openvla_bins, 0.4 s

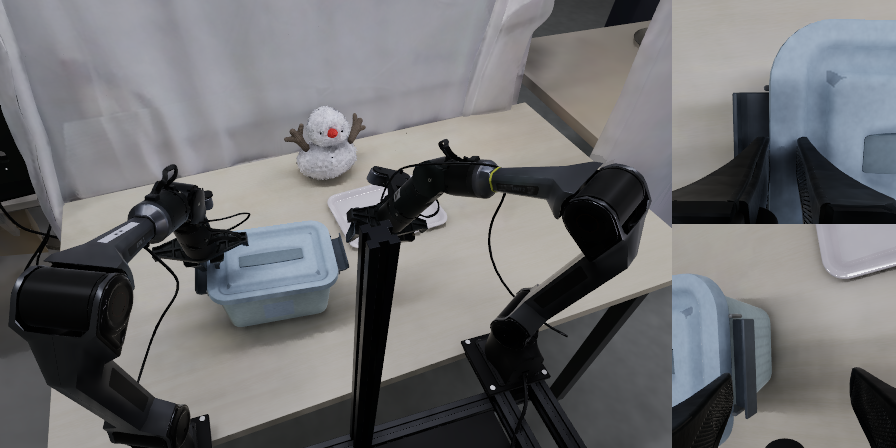R 66 27 924, -44 47 77, 89 13 43, 76. L -239 73 891, -2 49 87, 98 -16 11, 18. Camera 838, 0 -69 -72

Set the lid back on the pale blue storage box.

128 128 128 128 128 128 194 128 128 128 129 127 129 82
